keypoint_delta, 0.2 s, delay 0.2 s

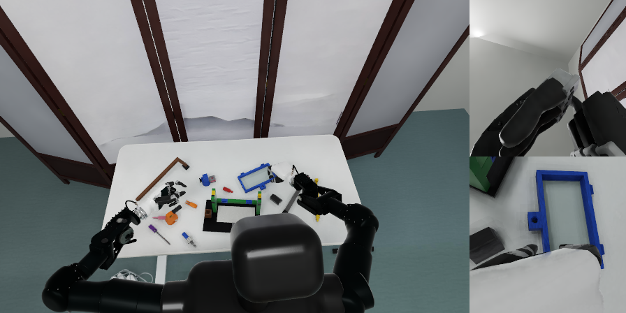R 157 1124 659, -46 89 4, -32 -21 93, 28, tips -18 139 186, -13 181 189, -25 143 149, -46 148 144, -68 151 138. L -194 915 490, 89 -41 18, -4 33 94, 25, tips 44 118 189, 45 183 194, 49 130 148, 69 134 140, 89 138 129. Camera 1182, -1 82 57, 100 1 0

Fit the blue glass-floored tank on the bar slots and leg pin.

R497507499497499505500501497t500500500i500500500 L500500500500501505500498495t500500500i500500500
